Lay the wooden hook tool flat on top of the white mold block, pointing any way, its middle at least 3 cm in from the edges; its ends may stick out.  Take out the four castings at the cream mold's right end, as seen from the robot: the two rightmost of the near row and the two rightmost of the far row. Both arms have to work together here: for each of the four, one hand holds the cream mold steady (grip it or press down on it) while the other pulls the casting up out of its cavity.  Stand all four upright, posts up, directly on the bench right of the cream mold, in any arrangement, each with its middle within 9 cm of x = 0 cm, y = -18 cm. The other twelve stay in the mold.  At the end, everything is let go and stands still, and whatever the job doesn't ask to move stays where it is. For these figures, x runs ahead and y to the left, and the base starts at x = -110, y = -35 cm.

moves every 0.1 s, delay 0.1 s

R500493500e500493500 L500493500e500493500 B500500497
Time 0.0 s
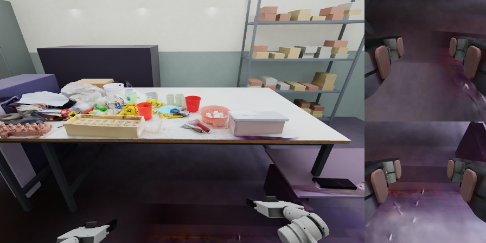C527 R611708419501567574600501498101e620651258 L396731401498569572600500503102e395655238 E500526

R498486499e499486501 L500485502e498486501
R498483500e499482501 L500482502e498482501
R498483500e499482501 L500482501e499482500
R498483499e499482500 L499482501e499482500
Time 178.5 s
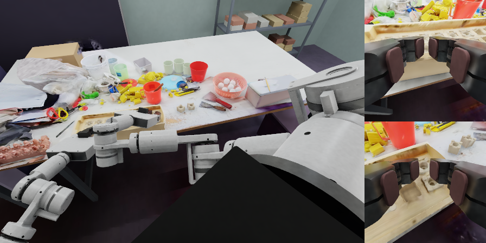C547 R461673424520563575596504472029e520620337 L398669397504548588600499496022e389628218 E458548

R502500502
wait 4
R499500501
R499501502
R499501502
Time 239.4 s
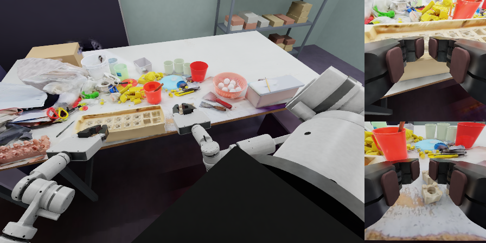C547 R498672440476537590597503525027e608631347 L398669397504548588600499496022e390628218 E458548

R501478495 L502478495
R503475490 L503473491
R503473487e500507488 L504469487
R504471484e499510484 L505468484
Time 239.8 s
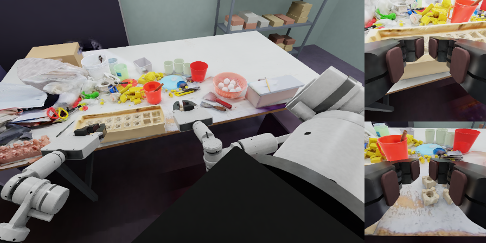C547 R499662437476537590597503525027e607632346 L399661394504549587600500496022e388628217 E458548

R505472482 L505468484
R503472482 L505468484e501504496
R501484491 L503480491e505504498
R503505494497502502500e494511470 L502494498
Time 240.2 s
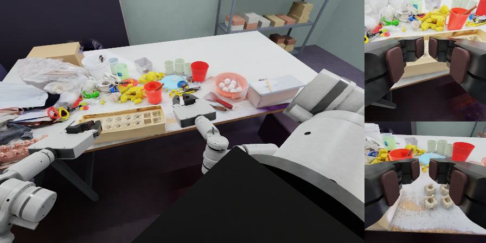C547 R500649431475535590597502526027e605639332 L400649387504549587600500496022e386628216 E458548

Re498504489
L501498499
L500498499
L500498500
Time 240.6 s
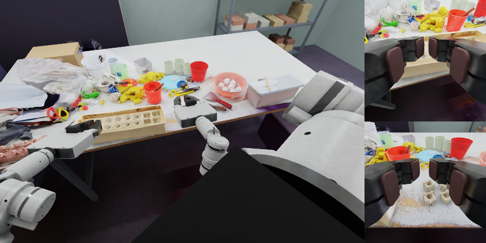C547 R501650430476537590597504525027e604641326 L401649387504549587600500496022e387629216 E458548

hold
hold
hold
hold
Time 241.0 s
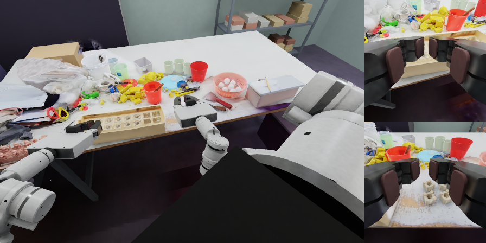C547 R501650430476537590597504525027e604641326 L401649387504549587600500496022e387629216 E458548

hold
hold
hold
hold
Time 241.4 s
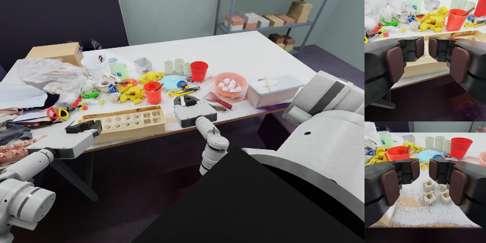C547 R501650430476537590597504525027e604641326 L401649387504549587600500496022e387629216 E458548

hold
hold
hold
hold
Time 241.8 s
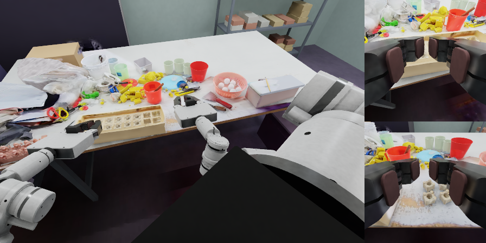C547 R501650430476537590597503525027e604641326 L401649387504549587600500496022e387628216 E458548

done
